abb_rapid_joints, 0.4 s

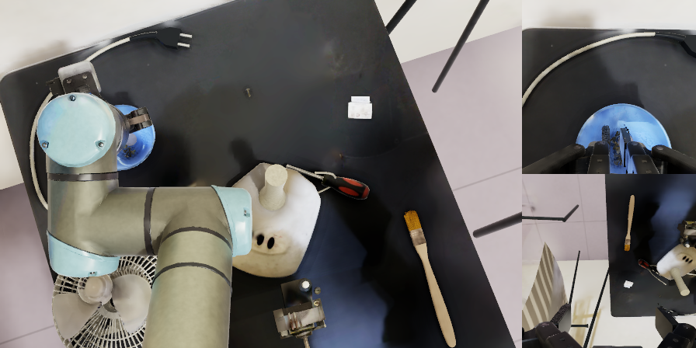R joints 45 -126 110 -96 -71 -42, 379 -288 430, 48 -1 -88, -1 100 -1, 88. L joints 75 -53 90 -144 -84 162, 756 189 54, 31 3 -95, 8 -100 0, 13. Camera 436 41 968, 21 -6 -98, -26 -97 0
T_ROB_R: MoveAbsJ [44.6,-126.0,110.3,-96.3,-70.5,-41.8], vmax, fine, tool0;
T_ROB_R: g_MoveTo 87.6;
T_ROB_L: MoveAbsJ [75.1,-53.0,89.9,-144.0,-83.7,162.0], vmax, fine, tool0;
T_ROB_L: g_MoveTo 13.2;

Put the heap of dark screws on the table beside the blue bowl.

T_ROB_L: MoveAbsJ [74.3,-51.0,94.1,-153.7,-81.7,159.8], vmax, fine, tool0;
T_ROB_L: g_MoveTo 13.5;
